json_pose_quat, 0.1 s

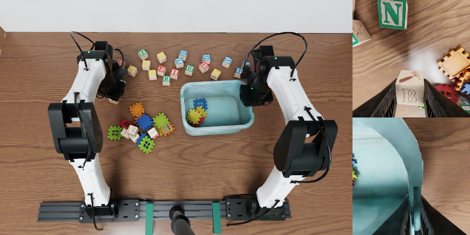R 363 -244 103, -2 1 -100, 6 -100 -1, 13. L 410 258 63, -1 0 -100, -35 -94 0, 34. Camera 20 37 893, 35 -2 -94, -1 -100 2
{"right": {"position": [0.363, -0.244, 0.103], "rotation": [0.006, -0.999, -0.030, 0.008], "gripper": 0.013}, "left": {"position": [0.410, 0.258, 0.063], "rotation": [0.000, 0.984, -0.179, -0.004], "gripper": 0.034}}

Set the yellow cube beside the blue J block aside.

{"right": {"gripper": 0.006}, "left": {"position": [0.409, 0.268, 0.037], "rotation": [0.001, 0.980, -0.201, -0.009], "gripper": 0.023}}
